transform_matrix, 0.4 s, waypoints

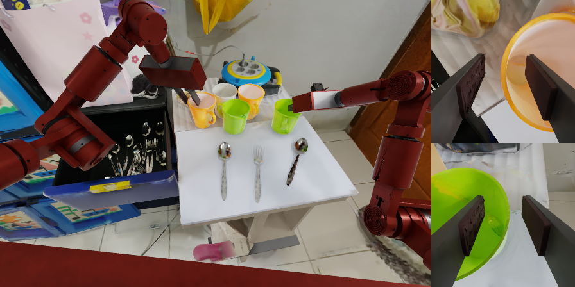R 647 -203 74, 65 30 -70, 33 -94 -10, 35. L 639 135 84, 32 -24 -92, -31 -94 14, 37. Base. Head 6 49. Camera 109 7 493, 65 6 -75, 9 -100 0
right matrix: 0.690 0.328 0.646 0.647 0.166 -0.940 0.299 -0.203 0.705 -0.099 -0.702 0.074; gripper: 0.035
left matrix: 0.897 -0.309 0.316 0.639 -0.240 -0.941 -0.240 0.135 0.371 0.139 -0.918 0.084; gripper: 0.037
base: 0.000 0.000 0.000
head: 0.099 0.848

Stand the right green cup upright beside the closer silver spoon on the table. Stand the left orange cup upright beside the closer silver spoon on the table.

right matrix: 0.689 0.330 0.645 0.648 0.164 -0.938 0.304 -0.202 0.705 -0.104 -0.701 0.074; gripper: 0.029
left matrix: 0.892 -0.315 0.323 0.639 -0.241 -0.938 -0.248 0.135 0.382 0.143 -0.913 0.082; gripper: 0.029
head: 0.098 0.839
